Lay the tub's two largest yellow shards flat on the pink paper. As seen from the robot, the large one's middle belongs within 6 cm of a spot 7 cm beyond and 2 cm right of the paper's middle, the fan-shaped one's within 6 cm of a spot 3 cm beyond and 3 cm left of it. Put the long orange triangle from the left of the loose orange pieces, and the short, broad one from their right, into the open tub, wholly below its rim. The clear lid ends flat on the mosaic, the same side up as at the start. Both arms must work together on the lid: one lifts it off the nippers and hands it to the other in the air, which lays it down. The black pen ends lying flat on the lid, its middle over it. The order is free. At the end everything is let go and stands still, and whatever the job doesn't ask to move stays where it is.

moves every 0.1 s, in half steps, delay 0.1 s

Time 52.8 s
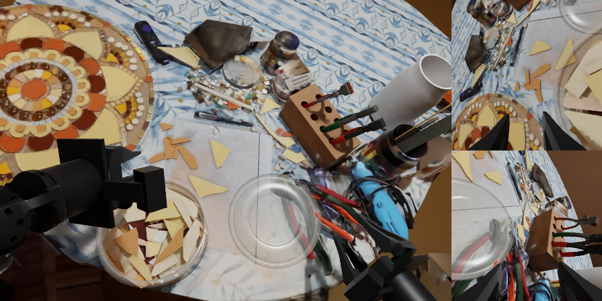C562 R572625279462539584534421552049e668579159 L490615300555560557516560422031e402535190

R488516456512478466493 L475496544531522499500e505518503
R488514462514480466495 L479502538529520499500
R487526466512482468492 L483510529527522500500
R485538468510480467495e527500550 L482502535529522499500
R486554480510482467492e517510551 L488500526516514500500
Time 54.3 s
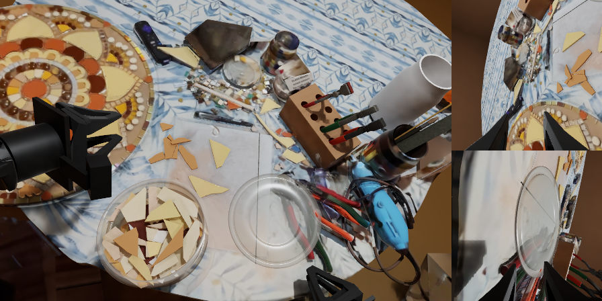C562 R565647267458546578473411537025e676580175 L483614311568543560501581441032e403539193

R497514505503498497500
R495510503
R496506499
hold
hold
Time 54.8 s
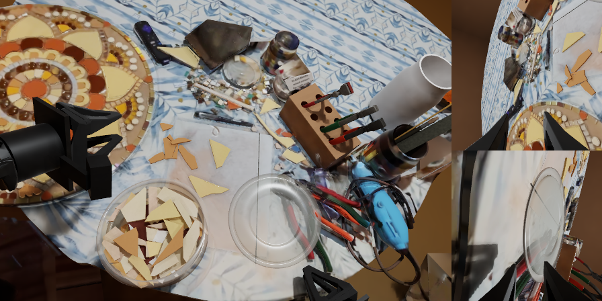C562 R565649267458546579471411536025e674582176 L483614311568543559501581441032e403539193

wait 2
R493512513
R488526526
R483522537
R480510541
R479500538
R480500534
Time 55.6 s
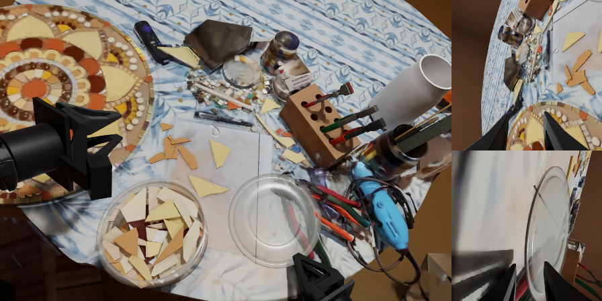C562 R561653275458545579471411535025e671586179 L483614311568543559501581441032e403539193

R487492522509494496495
R494486509521490490495
R500482500529492492490
R506482501531496497493
R508484502528498504484
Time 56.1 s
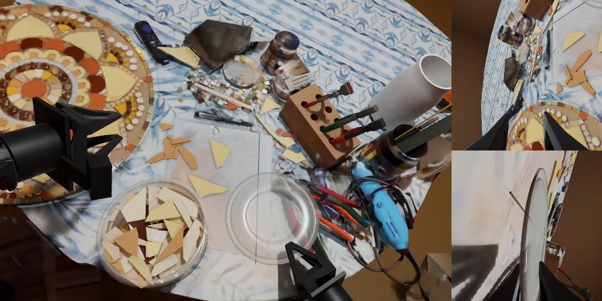C562 R558648278455531584467407516012e669588181 L483614311568543559501581441032e403539193

R508488500521500509488
R509476496508502508500
R507460496503504507500e505490477
R502432499500502510500e511484478
R502428499495502511498
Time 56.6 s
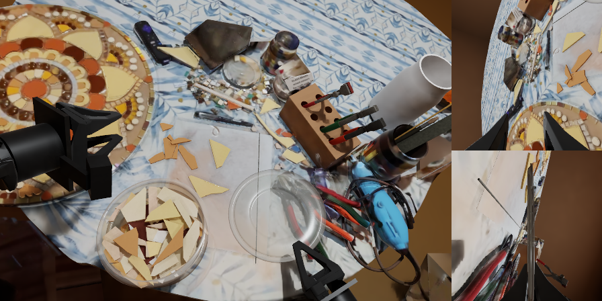C562 R559639279454519587474404507004e669587179 L483614311568543559501581441032e403539193

R499458494494502507498
R501486496
R505506497
R504502499
R504502499
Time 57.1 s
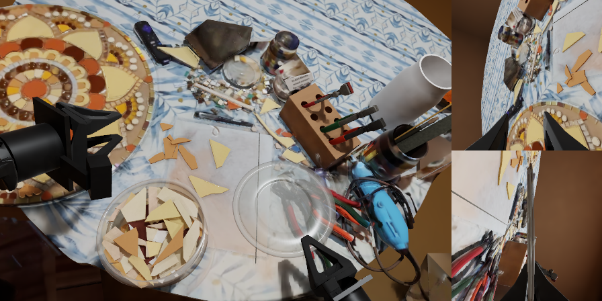C562 R559633278454519586477403509004e671585178 L483614311568543559501581441032e403539193

R502502499
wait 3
R486494523492494506498
R472486549485488511498
R473480547492488508498
R473464563496490509498
R464474557487488513498
R461478551485486511498
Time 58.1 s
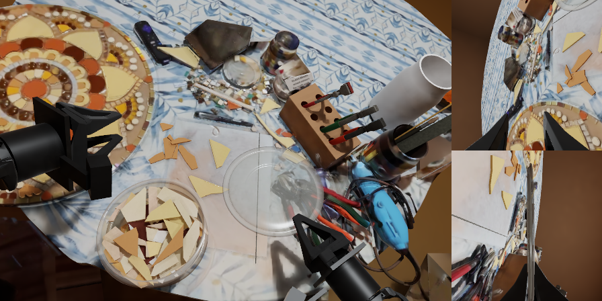C562 R553632288444527579484404522004e670588186 L483614311568543559501581441032e403539193

R458472556489488512498
R455472561487486513498
R460474556489488512498
R456474555489488514498
R448478554484486515498
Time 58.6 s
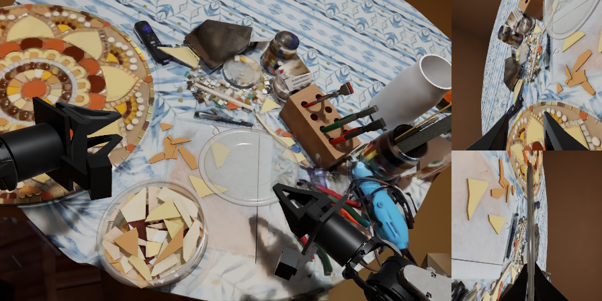C562 R544628300433530568490406532004e665593198 L483614311568543559501581441032e403539193

R454482547487488511498
R451474550489490512497
R443476550484486515498
R449482543487488511498
R448476547489488512497
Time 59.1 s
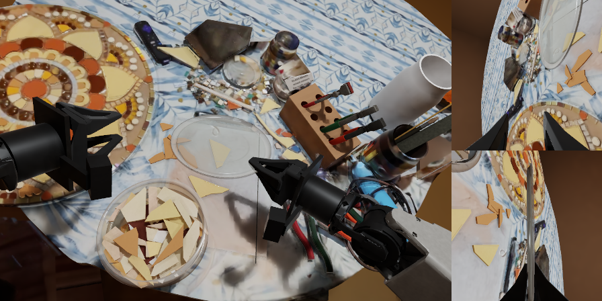C562 R532626310424533555494411546004e657598209 L483614311568543559501581441032e403539193

R447480541487488513497
R450486540487490511497
R465484529494494509497
R469484519494494507497
R472490516494494507497
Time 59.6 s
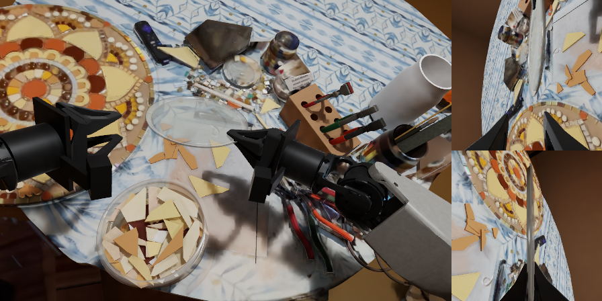C562 R524622317418532547498415553004e649601218 L483614311568543559501581441032e403539193

R472492516494494507497
R474492514495494505497
R476488513497496505497
R481488512497496503497
R482492508497496503497
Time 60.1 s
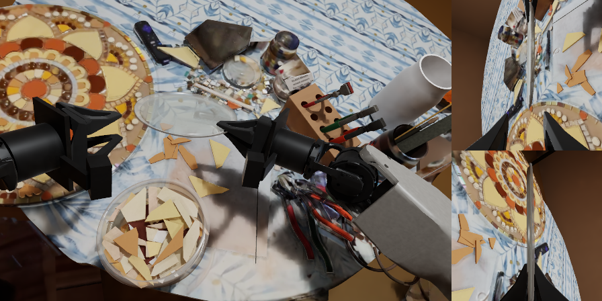C562 R519622320415532543498418558004e645602222 L483614311568543559501581441032e403539193

R481492510497496505497
R481492510497496505497
R486492507
R491492504
R494492501
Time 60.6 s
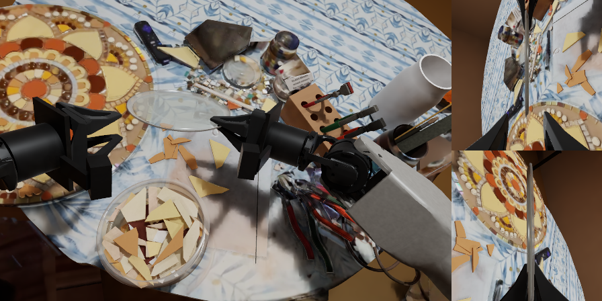C562 R517622322414531540499420559004e642603224 L483614311568543559501581441032e403539193

R494494499
R496496501
R498496501
hold
hold
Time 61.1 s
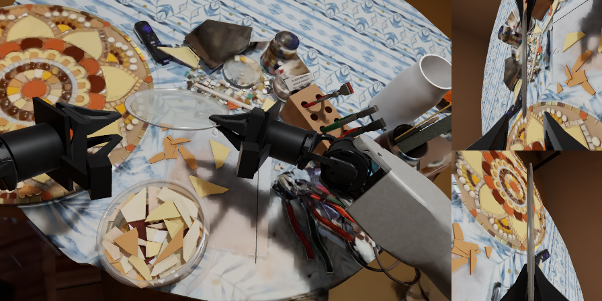C562 R516621322413530540499419559004e642603224 L483614311568543559501581441032e404539194

hold
L516506512
L528510521
L537512525
L527508517
L515508514500500500494
L511508513500498500494
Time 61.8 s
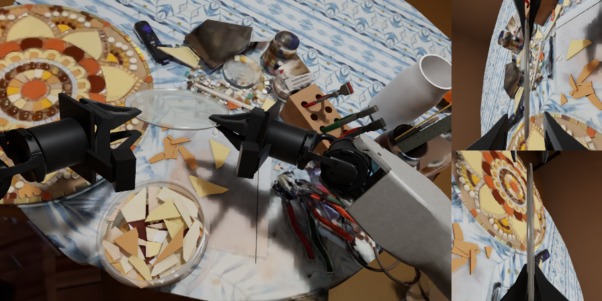C562 R516621322413530540499419559004e642603224 L490615314569542559501581441030e405542198

L509512514
L512510511
L514510509
L512510509
L510510511
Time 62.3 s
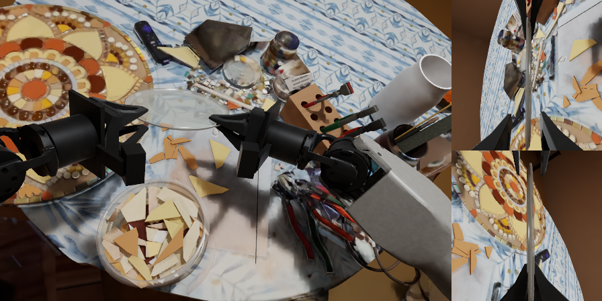C562 R516621322413530540499419559004e642603224 L492617317568542560501581441026e407544200

L509508506
L503506503498500500474
L500504500498500500474
L498504500500500500488
L498504501
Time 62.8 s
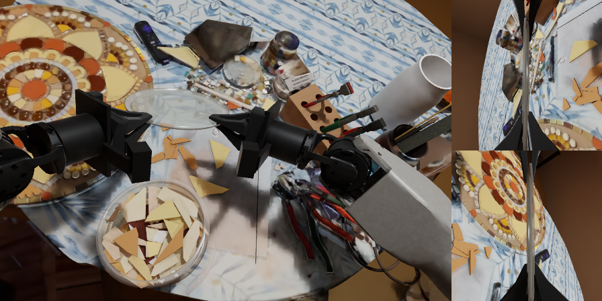C562 R516621322413530540499419559004e642603224 L493618318569543559501580440004e407545202

L498504501
hold
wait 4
R500500498500500500524
R500500498502500500524
R500502500500500500518
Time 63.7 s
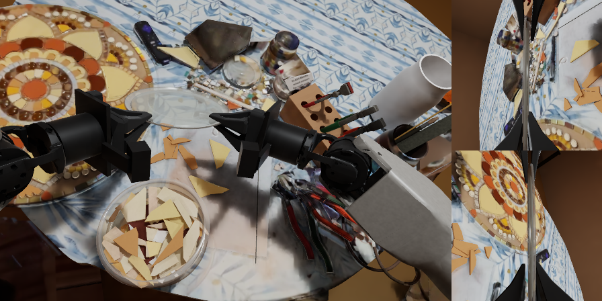C562 R516621322413530540499419559024e642603224 L492618318568542560502581441004e407545202

L505500497
L505502497
L503500497
hold
R514494495
R527490488
R547482476 L473514500507502504497
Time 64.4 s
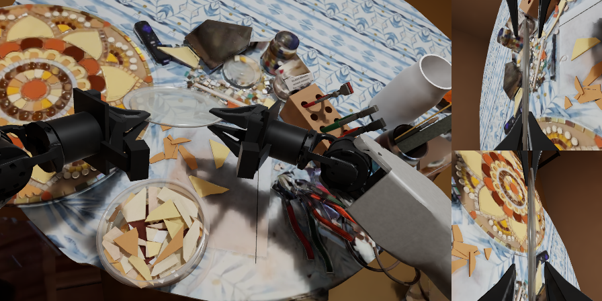C562 R516619320413529539500419559026e644602223 L492618318568542560502581441004e407545202

R568488473 L446528502515502508497
R554496478 L448526502511500507497
R539498480 L446534495508500508497
R537492482 L439534496515502508497
R538484478 L433536497519502508497
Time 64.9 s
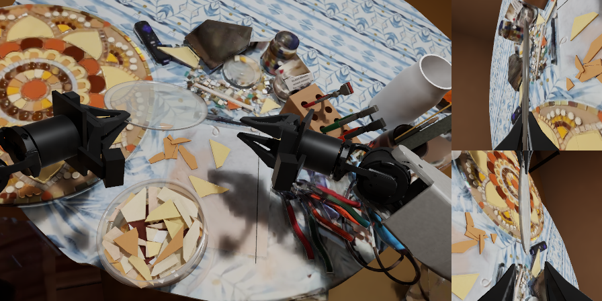C562 R528616316413529540500419559026e654599218 L482622320568537563496588453004e407546200

R530494485 L446532495511500507497
R527502490 L450532493509500506497
R521498490 L443530497515502508497
R519494488 L433536499516502510497
R514498491 L449530498509500506497
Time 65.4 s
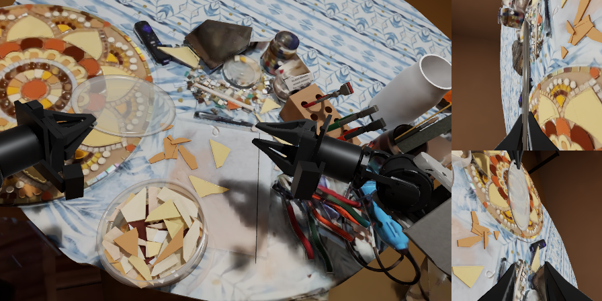C562 R534614313413530539499420559026e659597216 L467629320566533568489593465004e408547199

R511498498 L455530498511502505497
L453530499517504506497
L438540500516502510497
L454534495509500506497
L466542496507500504497
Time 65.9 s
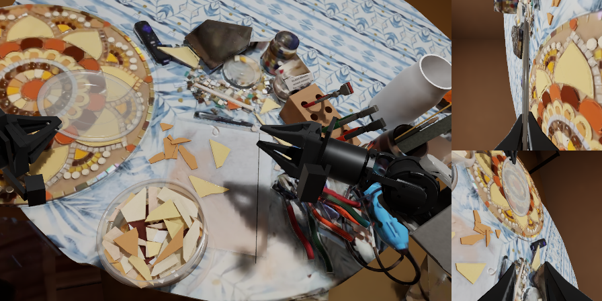C562 R535614312413530539499420559026e660596215 L453636320565529571483596476004e409550200

L469552499509502504497
L488548499
L501534496e514526501
L503524497490500506514e505510495
L497530495482500514510
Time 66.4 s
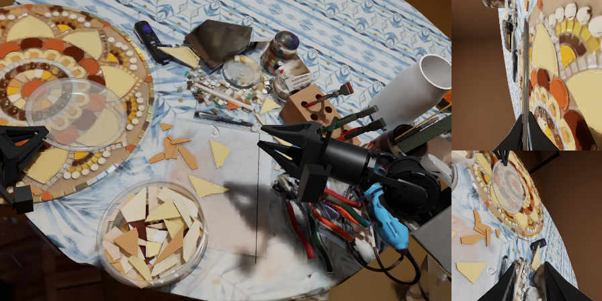C562 R535614312413530539499419559026e661596215 L449645320564530571480595478005e412554202

L494534488475500521514
L494516499477500521507
L487502501484500517507
L482498500489500514500
L474498481492498508500
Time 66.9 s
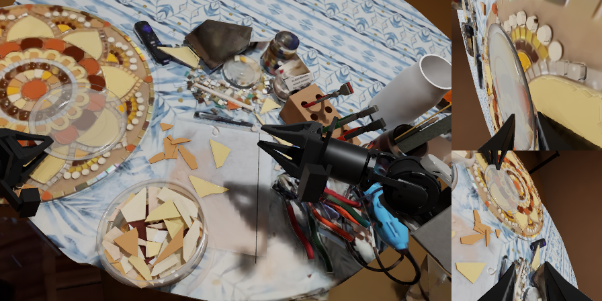C562 R535614312413530539499419559026e661596215 L449652318558553562464585461020e410552201

L468498468495498505500
L463484465494498507500
L464472469492500508500
L477470482495500505500
L486466499497500505505
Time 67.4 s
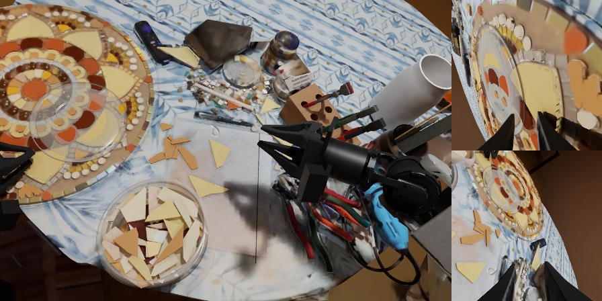C562 R535614312413530539499419559026e661596215 L442649310555560558459580455020e407547197

L493468503495500505505
L501468504497500503500
L499472504497498503500
L496476501
L492478500497500503500
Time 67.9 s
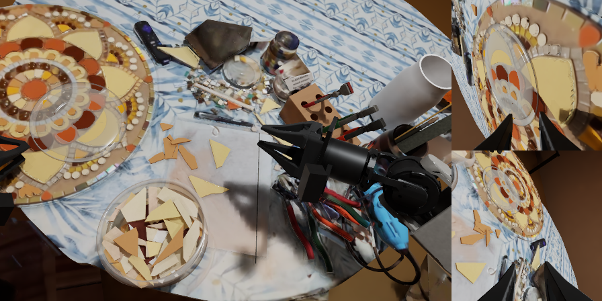C562 R535614312413530539499419559026e661596215 L443644310553565555457576452024e405542195

L492480500497500503500
L495476503499500504500
L497482503
L497490503
L498496501
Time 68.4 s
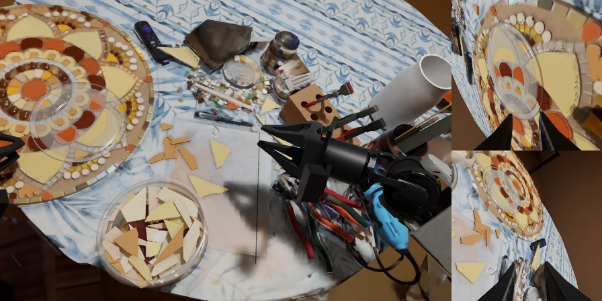C562 R535614312413530539499419559026e661596215 L442641310551567554454575451024e404540194

L498496501
L498496500
L498496500
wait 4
L528502511488492499500
L555502519475486500500
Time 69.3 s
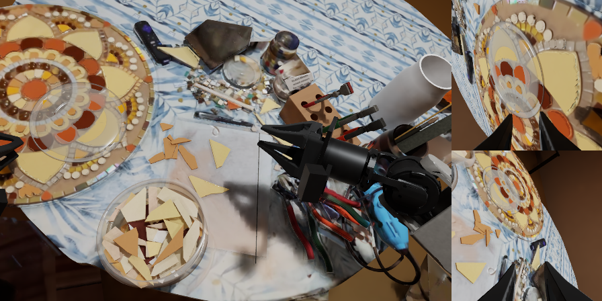C562 R535614312413530539499419559026e661596215 L442642310547571552456570443024e404541195

L553494521484492498500
L567490530486494497500
L566502526477486501500
L559502522482488500500
L571498523482492498500
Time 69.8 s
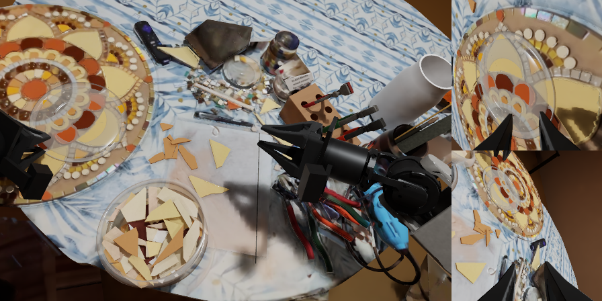C562 R535614312413530539499419559026e661596215 L454642315543579544462560430024e406543201

L572500525476488498500
L560498524482490500500
L569494529482492498500
L572500525478488499500
L562500525482488500500
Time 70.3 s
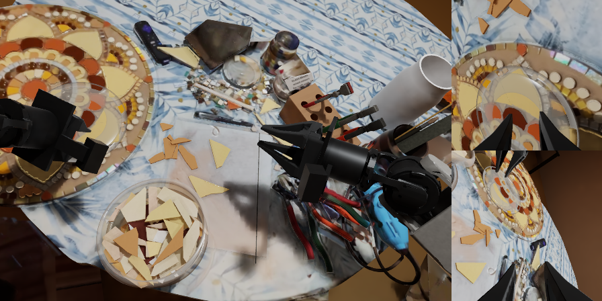C562 R535614312413530539499419559026e661596215 L469642318539587531471543415024e411546211

L571498529484490498500
L570502527480490499500
L573504529479488501500
L556500523490494500500
L559500522492496498500
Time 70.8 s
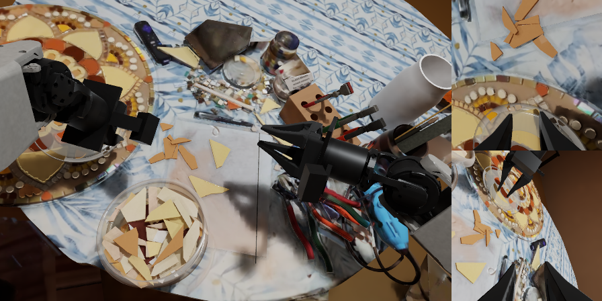C562 R535614312413530539499419559026e661596215 L485642324536591521479530407024e418551224

L561504520486494499500
L568506526483490502500
L564500525492496500500
L569498522494498499500
L567502522490496498500
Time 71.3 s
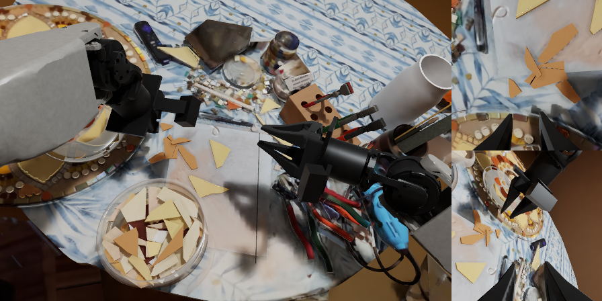C562 R535614312413530539499419559026e661596215 L498642328536592514484521404024e426555234

L568506526488494499500
L554502523494496501500
L564500523496498499500
L569502522492496500500
L572506525490494500500
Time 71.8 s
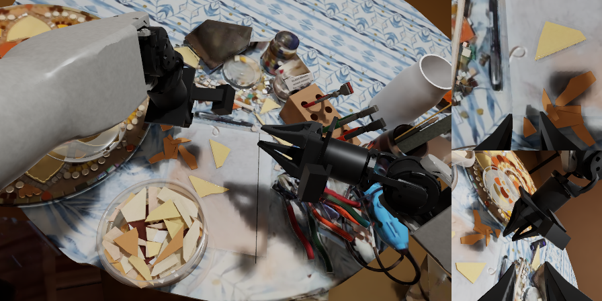C562 R535614312413530539499419559026e661596215 L510644333534594508489512401024e436558243

L561502520
L558500518496498499500
L550502516494498501500
L543504518494496501500
L543502516
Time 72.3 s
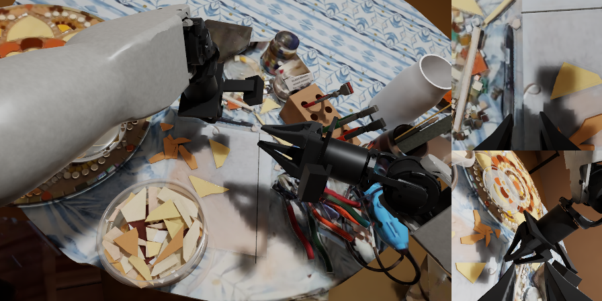C562 R535614312413530539499419559026e661596215 L523645338534594504492507401024e445560250

L540500512496498499500e531498526
L529502509e524496522
L516500510
L506506508
L501514504
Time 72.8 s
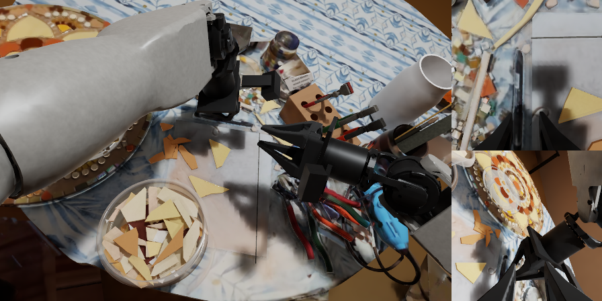C562 R535614312413530539499419559026e661596215 L529645339535594503493505400024e450560254

L501518502
L504516501
L506514499
L505518497
L503516495
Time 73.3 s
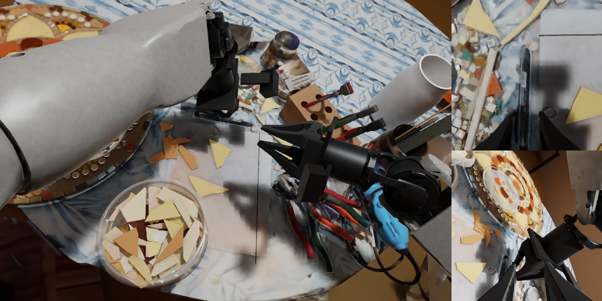C562 R535614312413530539499419559026e661596215 L528646341535594504494506400024e451560254

L503512495
L503508495
L503506497
L503506497
L503506497
L503506497
L502504499
hold
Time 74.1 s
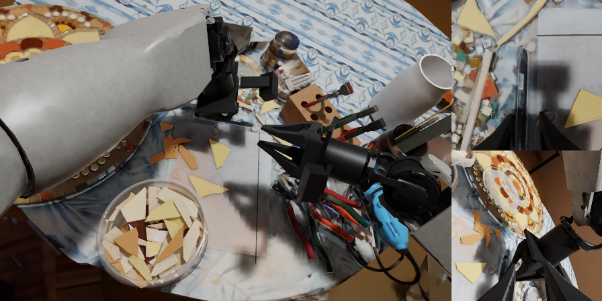C562 R535614312413530539499419559026e661596215 L529647340535594503493506400024e452561254

hold
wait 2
L499520504500502500500
L500538508500504502500
L501540504
L507532497
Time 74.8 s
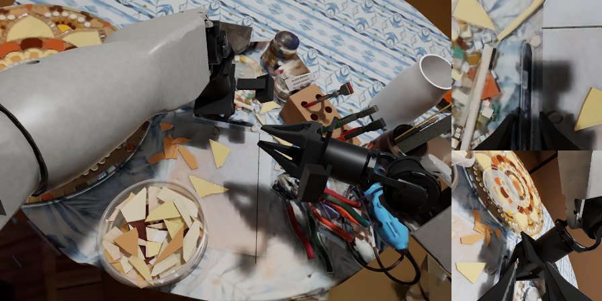C562 R535614312413530539499419559026e661596215 L528653342533594503492506400024e454562255

L504520499
L504512501
L500504502
hold
L500500498498500500476
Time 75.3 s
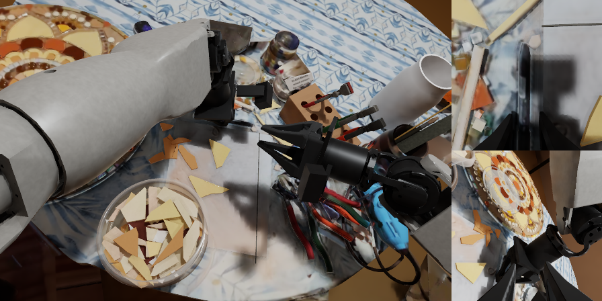C562 R535614312413530539499419559026e661596215 L529655342534594502492506400024e457564255

L500500498500500500476
L500500498500500498488
L500500500500500500490
L498502500500500500490
L500500500498500500490
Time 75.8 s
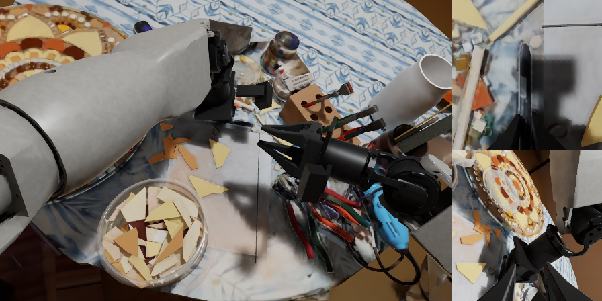C562 R535614312413530539499419559026e661596215 L529655342534594502492506401010e456564255

L500492498
L499482498
L498458500
L500436500
L494448509
L491470514
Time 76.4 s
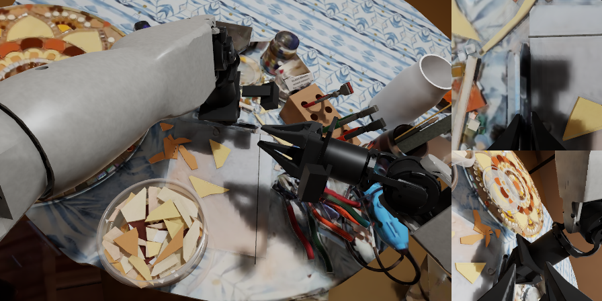C562 R535614312413530539499419559026e661596215 L530648340534594500490504401010e454562255

L494490507
L496498501
hold
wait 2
L468500497500496500490
L440498494502492500490
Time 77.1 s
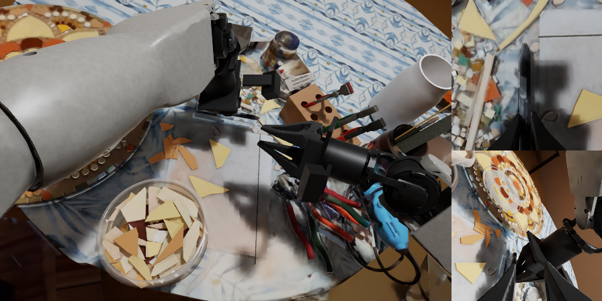C562 R535614312413530539499419559026e661596215 L529647341534594502491505401010e451560254

L432500492500492500490
L426502491500492500490
L430502490500492500490
L429500487500492500490
L425500487500492500490
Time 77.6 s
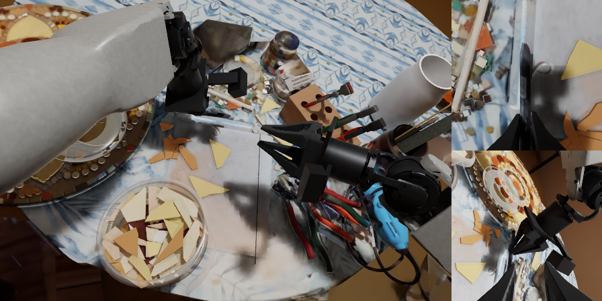C562 R535614312413530539499419559026e661596215 L511647339533594504499505400010e442559248

L423500488500492500490
L424500490500492500490
L424500490500492500490
L427498489500492498490
L427500487500492498490
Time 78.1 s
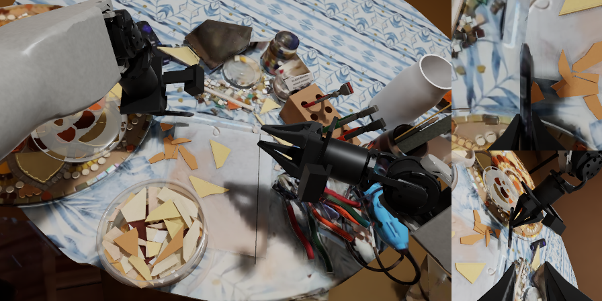C562 R535614312413530539499419559026e661596215 L493646337533594507506505400010e433556241

L425502487500490500490
L425502487500490500490
L429500489500492500490e469480476
L424498490500492500490e471478477
L422498490500492500490
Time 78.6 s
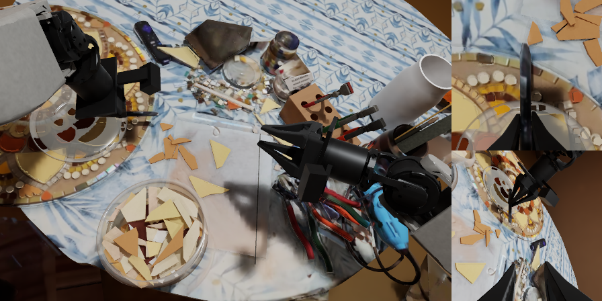C562 R535614312413530539499419559026e661596215 L476648332533594508513504401010e426554234

L420490498502492500490
L423508496502492500490
L432526494502492500490
L462530495
L490530491
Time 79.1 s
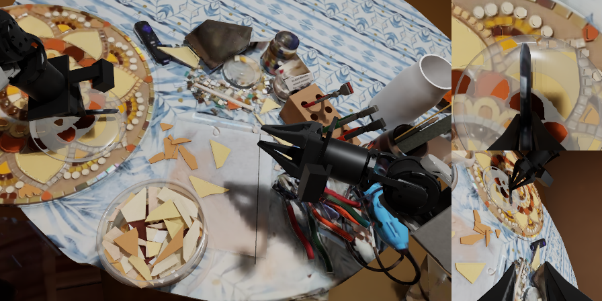C562 R535614312413530539499419559026e661596215 L458649333532594512520506402010e422552230

L503522495
L506512501
L509504504500502500514
L507502504500502500514
L505500503500500500512
